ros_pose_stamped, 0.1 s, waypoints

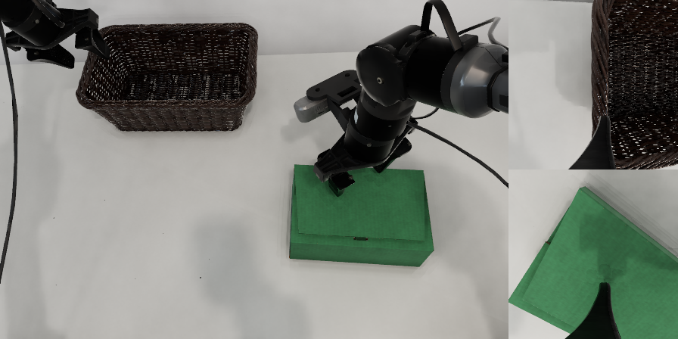R 300 -110 98, -1 1 -100, 49 -87 -1, 65. L 501 291 152, 25 -27 -93, -3 -96 27, 59. Camera 6 11 625, 50 4 -86, -1 -100 -5
right_pose: {position: {x: 0.2999, y: -0.1100, z: 0.0982}, orientation: {x: -0.967, y: -0.255, z: 0.003, w: 0.004}}
right_gripper: {position: 0.0645}
left_pose: {position: {x: 0.5005, y: 0.2906, z: 0.1524}, orientation: {x: 0.982, y: 0.002, z: 0.130, w: 0.139}}
left_gripper: {position: 0.0594}

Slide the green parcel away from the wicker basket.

right_pose: {position: {x: 0.3348, y: -0.1155, z: 0.1032}, orientation: {x: -0.995, y: -0.103, z: -0.005, w: 0.003}}
right_gripper: {position: 0.0639}
left_pose: {position: {x: 0.5189, y: 0.3184, z: 0.1424}, orientation: {x: 0.985, y: -0.008, z: 0.139, w: 0.103}}
left_gripper: {position: 0.0595}
